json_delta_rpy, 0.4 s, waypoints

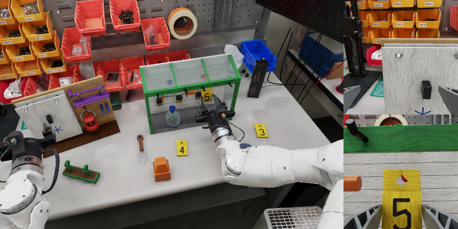R 656 -162 143, 98 13 14, 14 -99 -2, 41. L 505 438 211, 93 33 -16, 33 -94 0, 82. Camera -8 10 774, 69 -3 -73, -8 -100 -3

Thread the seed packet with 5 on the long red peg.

{"right": {"position": {"x": 13.7, "y": -7.5, "z": 0.6}, "rotation": {"roll": -0.5, "pitch": -2.4, "yaw": -0.9}, "grip": 0.00}, "left": {"position": {"x": 0.0, "y": 0.1, "z": 0.1}, "rotation": {"roll": -0.1, "pitch": 0.0, "yaw": 0.0}, "grip": 1.00}}
